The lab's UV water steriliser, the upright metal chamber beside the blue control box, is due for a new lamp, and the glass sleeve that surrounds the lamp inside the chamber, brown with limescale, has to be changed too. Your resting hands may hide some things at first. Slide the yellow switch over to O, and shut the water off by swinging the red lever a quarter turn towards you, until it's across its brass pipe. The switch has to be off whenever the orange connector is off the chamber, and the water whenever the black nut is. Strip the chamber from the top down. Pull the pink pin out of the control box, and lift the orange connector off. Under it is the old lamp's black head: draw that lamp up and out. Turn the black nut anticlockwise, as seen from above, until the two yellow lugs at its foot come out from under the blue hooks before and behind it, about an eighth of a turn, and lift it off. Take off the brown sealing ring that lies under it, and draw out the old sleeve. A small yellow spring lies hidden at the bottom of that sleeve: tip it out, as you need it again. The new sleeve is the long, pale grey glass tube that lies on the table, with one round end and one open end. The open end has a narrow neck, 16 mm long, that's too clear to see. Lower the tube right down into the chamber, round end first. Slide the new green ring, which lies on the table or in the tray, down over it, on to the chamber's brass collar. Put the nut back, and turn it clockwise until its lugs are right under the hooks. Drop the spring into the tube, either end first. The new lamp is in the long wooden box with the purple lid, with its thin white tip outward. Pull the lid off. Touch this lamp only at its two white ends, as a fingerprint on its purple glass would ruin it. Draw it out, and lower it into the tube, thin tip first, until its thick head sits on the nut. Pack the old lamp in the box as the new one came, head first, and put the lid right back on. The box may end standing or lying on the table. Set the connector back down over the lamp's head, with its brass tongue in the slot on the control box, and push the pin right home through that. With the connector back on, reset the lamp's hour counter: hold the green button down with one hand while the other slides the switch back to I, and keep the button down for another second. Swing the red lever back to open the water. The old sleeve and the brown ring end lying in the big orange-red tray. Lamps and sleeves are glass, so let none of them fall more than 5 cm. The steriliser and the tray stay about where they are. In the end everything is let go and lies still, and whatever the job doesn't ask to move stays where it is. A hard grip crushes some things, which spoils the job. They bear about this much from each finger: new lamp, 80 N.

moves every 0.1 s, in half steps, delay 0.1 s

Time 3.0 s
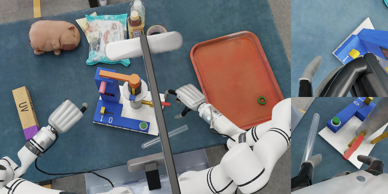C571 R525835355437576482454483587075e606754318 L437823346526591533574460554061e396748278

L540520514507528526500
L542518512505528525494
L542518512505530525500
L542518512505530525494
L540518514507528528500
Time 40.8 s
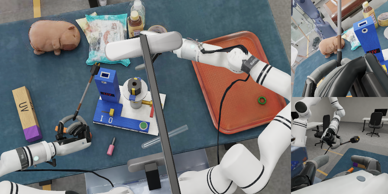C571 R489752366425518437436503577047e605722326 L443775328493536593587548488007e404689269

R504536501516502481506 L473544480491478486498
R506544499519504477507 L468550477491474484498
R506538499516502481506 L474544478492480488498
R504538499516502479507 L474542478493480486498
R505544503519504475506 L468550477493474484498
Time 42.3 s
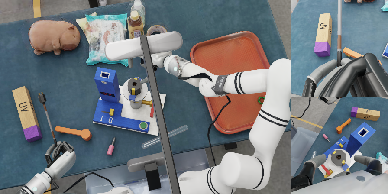C571 R493780367448578464444501583059e583696330 L421810312461562569591516537006e389726258

R505538497514504480507 L475540481494480489498
R506546501519504475507 L469548480493474484498
R503538496512502480506 L473542482494480489498
R503518496504502493500 L475540483494480489498
R502504500 L467548479493474484498
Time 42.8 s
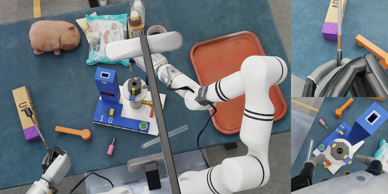C571 R494789367461589475446500584062e570695334 L414821307457571556584509553006e389737253

R502504498 L473540482494480489498
R500504498 L473540482496480489498
R500504498 L467548479493474484498
R502504498 L473542482494480489498
L473540484496482489498
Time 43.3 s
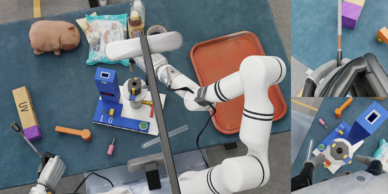C571 R494789367461589476447500585062e569695334 L406834302456580541571503570006e392747247

L471548482494478487498
L473542482494480491498
L482536488495486493498
L485536491497490495498
L489532492499492496498
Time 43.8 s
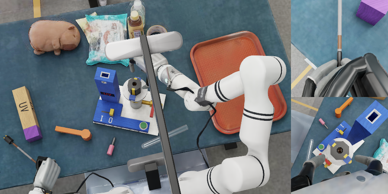C571 R494789367461589476447500585062e569696334 L401843298458585531560500580006e394753244

L491522494498494498498
L494518499
L498518500
L500516500
L500514500
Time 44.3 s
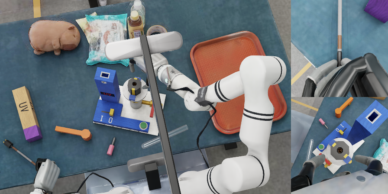C571 R494789367461589476447500585062e569696334 L400849297459586529558500582006e397758244

L500514500
L500512500
L498508500
L498506500
L500504500500500500517
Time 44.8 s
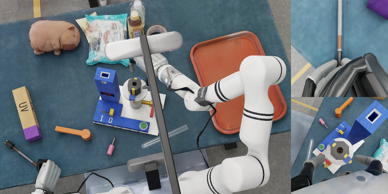C571 R494789367461589476447500585063e569696334 L400852297459586529558500582006e399761243

L500500502500500500517
L500500502500500500511
L500500500500500500505
hold
hold
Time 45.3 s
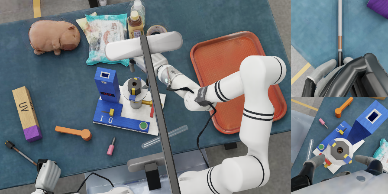C571 R494789367461589476447500585063e569696334 L400852297459586529557500582013e399762243

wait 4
R493512496
R489522494
R489524492
R492514498
R494512499
R494512501
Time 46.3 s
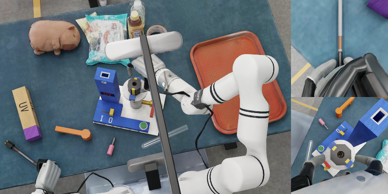C571 R492794365462589475446500584063e566700337 L400852297459586529557500582014e399762243

R494514499
R494512499
R494512499
R496506501
R498502502502500500480
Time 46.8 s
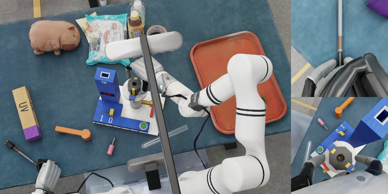C571 R490797364462589475446500584063e564703338 L400852297459586529557500582014e399762243

R500502502502500500480
R500502500500500500460
R500500500500500500460
R500500500500500500460
R500500500500500500460
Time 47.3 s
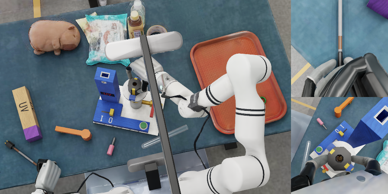C571 R490797364461589476446499584045e565704338 L400852297459586529557500582014e399762243

R500500500500500500460
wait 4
R500500500500488498490
R500500500500476498490
R500500500500472500490
R502500500498472500490
R502500500498472500490
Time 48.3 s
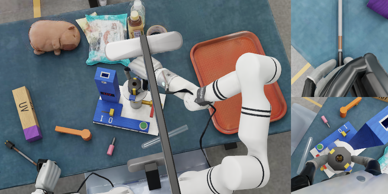C571 R490797364466589471434500575045e571704338 L400852297459586529557500582014e399762243

R500500500500472500490
R500500500500472500490
R500500500500472498490
R500500500500472500490
R500500500500474500490
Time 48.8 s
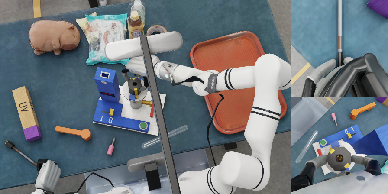C571 R490797365474589463418500557045e582711337 L400852297459586529557500582014e399762243

R500500500500474500490
R500500500500472500490
R500500500498474500490
R500500498498474500490
R500500498498474500490
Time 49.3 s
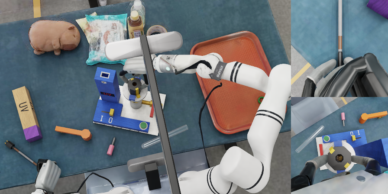C571 R490797365485590459406500535045e591730337 L400852297459586529557500582014e399762243

R500500498498474502490
R500500498498484502490
hold
hold
hold
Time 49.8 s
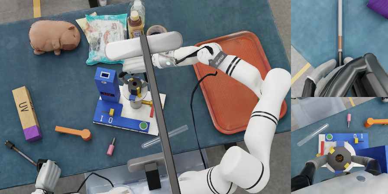C571 R490797365490589456402500522045e588738337 L400852297459586529557500582014e399761243

hold
R498480498 L505488497
R498460498 L512476492
R500444498 L516466489
R500440500 L519464485
R516442499500504498490 L512478490
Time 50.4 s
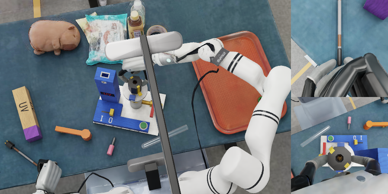C571 R490789364491589455402501521045e590732337 L402846296458586529558500582014e397757243

R533444498503506496490 L505494495
R553474498503510495490
R566500499503514495490
R574516498502514492490
R546510503501510496490
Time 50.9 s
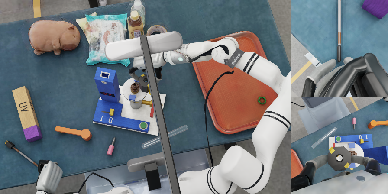C571 R501783362492590457404504528045e598723332 L403845295459586529558500582014e396755242

R537522509500510498490
R543540511502512498490
R553552512503514496490
R531532506500508498490
R527534509500508498490
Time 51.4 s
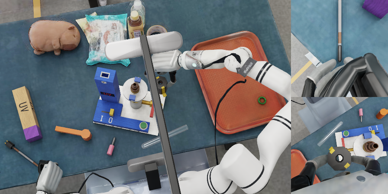C571 R513792364491590458407507536045e605725326 L403845295459586529558500582014e396755242

R532548514502512500490
R542564516502514500490
R525540509500510500490
R524538513500510502490
R531548518502512502490
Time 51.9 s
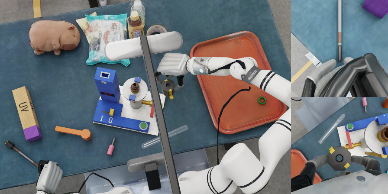C571 R520803366487591460410507543045e609733322 L403845295459586529558500582014e396755242

R541562518502516502490
R526538513502512502490
R526538513499512504490
R533548519501514504490
R542560516499518506490
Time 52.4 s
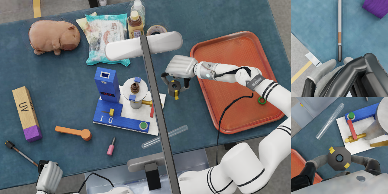C571 R527815369482591462414505551045e612742317 L403845295459586529558500582014e396755242

R526536513501512504490
R524536513499514504490
R529548518501516506490
R537558518501518506490
R524534513499512506490
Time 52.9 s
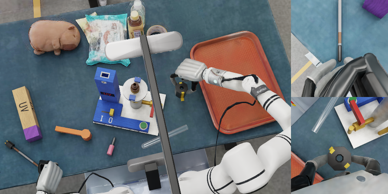C571 R535828372475590465421502561045e612755310 L403845295459586529558500582014e396755242

R513528509499508504490
R510530510500508502490
R511532506500508502490
R511522508
R505518505
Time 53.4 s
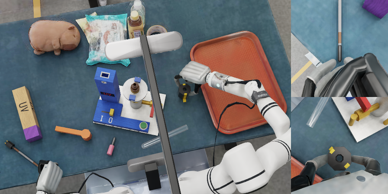C571 R538836373471590466424500565045e609763306 L403845295459586529558500582014e396755242

R503514505
R501514504
R501512504
R501512504
R499508504
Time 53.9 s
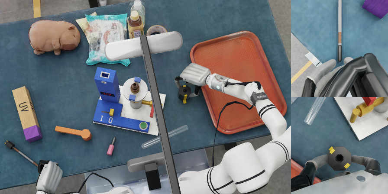C571 R539840373471589466424500566045e607766305 L403845295459586529558500582014e396755242

R499506504
R499504504
R501502506500502500530
R501500506500502500530
R501500504500500500525
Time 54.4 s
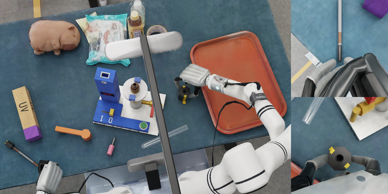C571 R539842373470589466425500566052e606768305 L403845295459586529558500582014e396755242

R503500505500500500508
R501498504500502500505
hold
hold
R504502501
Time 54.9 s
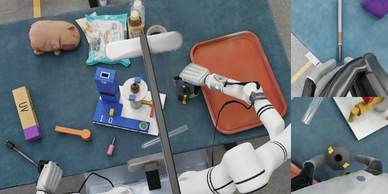C571 R538841374470589466425500566062e606767305 L403845295459586529558500582014e396755242

R504502501
hold
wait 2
R507480507
R513460515
R487438516502498500491
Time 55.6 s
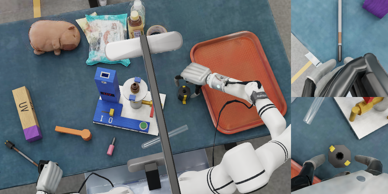C571 R540839375470589466425501566062e607765306 L403845295459586529558500582014e396755242

R455424511502498502491
R430422504502498502491
R426426502502500500494
R423424497
R423422497502498500500
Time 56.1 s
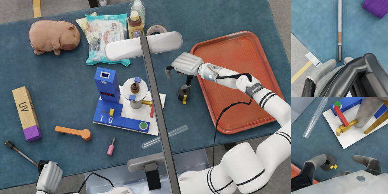C571 R527821376467588465426500568055e610750315 L403845295459586529558500582014e396755242

R424422495
R424424493
R420430484502498500500
R415436475500500500500
R423458468498498500500
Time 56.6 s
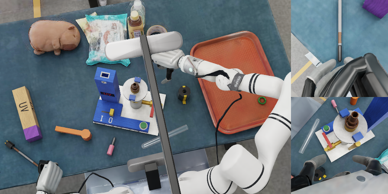C571 R507802374466587465427499568055e600722330 L403845295459586529558500582014e396755242

R436474471
R451486472496500499500
R467490481
R478504486
R483518484
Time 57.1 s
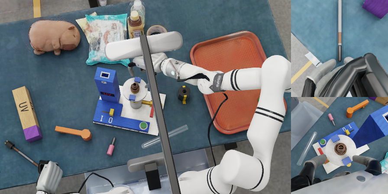C571 R494797368467587463426500568055e585710336 L403845295459586529558500582014e396755242

R480520480
R489512486
R491510492
R493514493
R492516490
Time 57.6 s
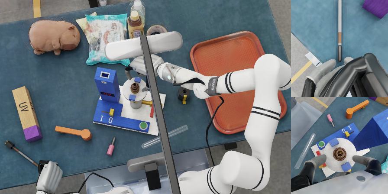C571 R491800366467587463426500568054e582711338 L403845295459586529558500582014e396755242

R493514493
R493514493
R495510495
R495506495500500500481
R495506495500500500481
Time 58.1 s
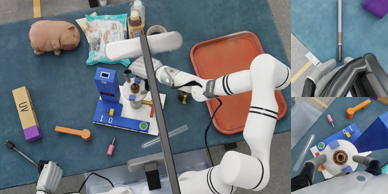C571 R491803365467587463426500568048e580714339 L403845295459586529558500582014e396755242

R497504495500498500461
R497502495500498500469
R498500498500500500477
R498500498500500500477
R499502496500498500477
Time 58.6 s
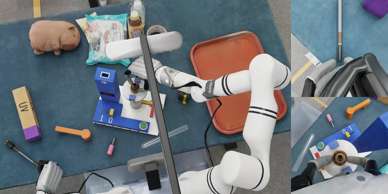C571 R490803365467587463426500568028e580714339 L403845295459586529558500582014e396755242

hold
hold
hold
hold
R498480500
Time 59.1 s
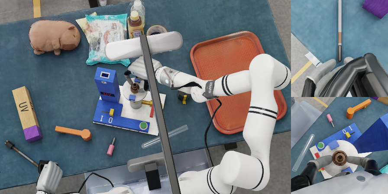C571 R490803364467587463426500567028e580713339 L403845295459586529558500582014e396755242

R498460500
R506446499500502502490
R518446502
R543470509500504500490
R565494513500508500490
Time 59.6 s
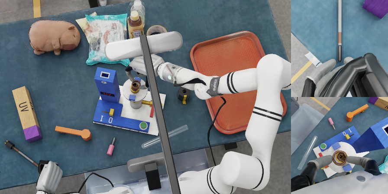C571 R493794364466587463426500568028e583706335 L403845295459586529558500582014e396755242

R571506512500510500490
R569508510500508500490
R570512508500508500490
R574516508502508500490
R546508505
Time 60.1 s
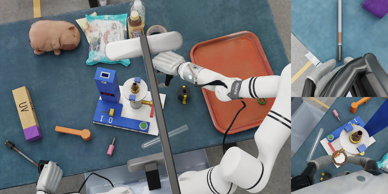C571 R510796366464587466431500573028e597708329 L403845295459586529558500582014e396755242

R546514503500506500490
R555520501500506500490
R571530502500510500490
R542518502502506500490
R541520500500506500490
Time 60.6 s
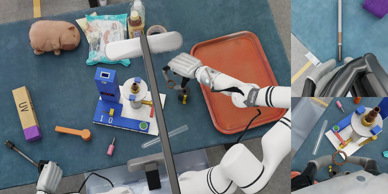C571 R525802367462587468436500577028e609715320 L403845295459586529558500582014e396755242

R550528496500506500490
R568540495500508498490
R541524498
R539524498500506500490
R548530495500508502490
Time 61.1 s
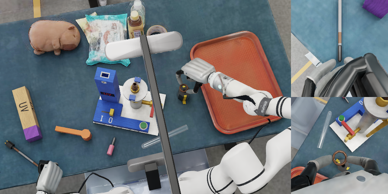C571 R535808365461587470439500579028e617722312 L403845295459586529558500582014e396755242

R567544493500510500490
R543526498
R543526498503504496490
R550530496502504498490
R569546491501506494490
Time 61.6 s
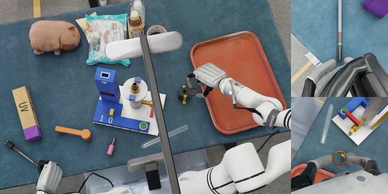C571 R546815364457586472444499583028e622730302 L403845295459586529558500582015e396755242

R544528494
R540524496502504500490
R550530494502506500490
R567544491500506498490
R538526493
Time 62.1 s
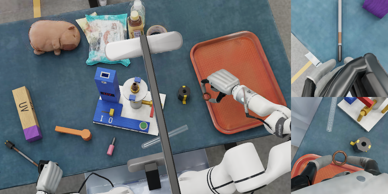C571 R561825362456586475449500586028e622730301 L403845295459586529558500582015e396755242

R540528494500504498490
R546530493500506500490
R565544489498508498490
R538526493
R536526493500504500490
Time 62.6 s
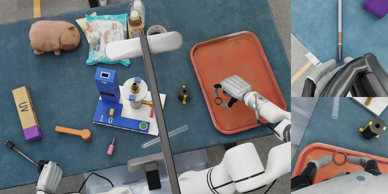C571 R572832360457587476453501588028e622734301 L403845295459586529558500582015e396755242

R544532492502506502490
R555542489500506498490
R532524492
R519522496
R515526497500502500490
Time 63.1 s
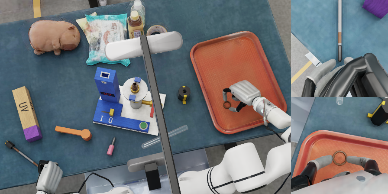C571 R581839359456587478456500590028e622739300 L403845295459586529558500582015e396755242

R517530495
R511518498
R504516499
R498514500
R498514500
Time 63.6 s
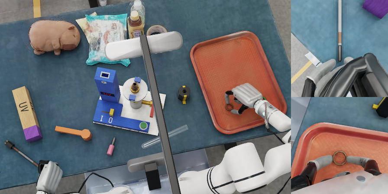C571 R584845358456587479457501590028e621744300 L403845295459586529558500582015e396755242

R500514500
R498514502
R498510500
R498506500
R498504500
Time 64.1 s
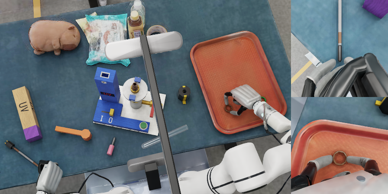C571 R584849358456587479457501590028e620748300 L403845295459586529558500582015e396755242

R498502500500500502520
R498500500500500502520
R498500502500500500517
R498500502500500500506
hold
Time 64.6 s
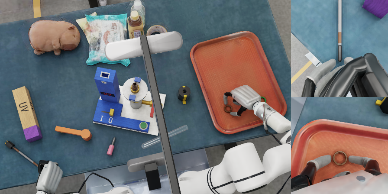C571 R584849358455587478457501591036e620747300 L403845295459586529558500582015e396755242

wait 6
R509478506
R520458510
R489440514496498507500
R449436510491496515500
R416436510490492520500
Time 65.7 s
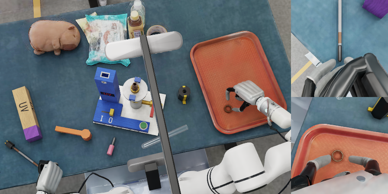C571 R582840361452584477457501590036e620741302 L403845295459586529558500582015e396755242

R413440509487492522500
R407442508487492522500
R409444508488494520500
R407444508486494520500
R406442510487494522500
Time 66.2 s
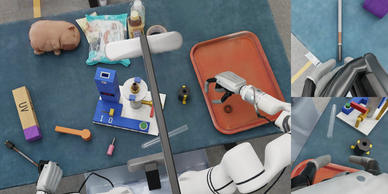C571 R559825363438570465452502588036e618733311 L403845295459586529558500582015e396755242

R406442512487494522500
R406444510487494522500
R419452508491494516500
R429462506493494515500
R438468506491496513500
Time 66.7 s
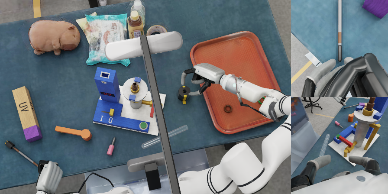C571 R536811366428553455448501585036e612729319 L403845295459586529558500582015e396755242

R461480502495496507500
R457484502494496509500
R442482503494496511500
R430478504493496513500
R456484504494498509500
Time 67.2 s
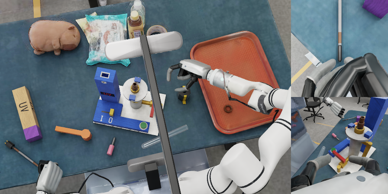C571 R523805367425543450445501584036e608730324 L403845295459586529558500582015e396755242

R457490502495498507500
R444492505494498509500
R426486504491496513500
R455492503494496509500
R455494503496496507500
